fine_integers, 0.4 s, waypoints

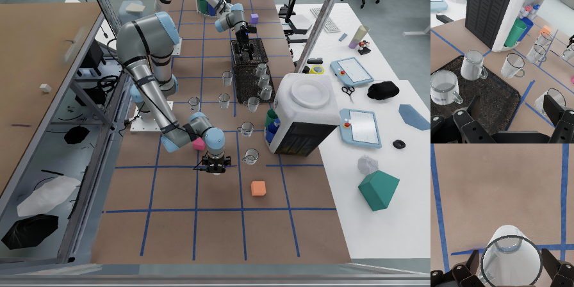R 423 -754 67, 0 0 -100, -100 3 0, 87. L 621 -89 212, 22 -77 -60, -78 -50 36, 87. Camera 432 -1123 1004, -2 48 -88, 100 0 -2
42319,-75394,6703,21892,-22525,58,8686,62116,-8901,21237,21220,-9288,7389,8714

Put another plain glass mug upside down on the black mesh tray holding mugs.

42255,-75311,6111,21863,-22490,-22,4721,58115,-11861,23217,18512,-9280,9454,8760
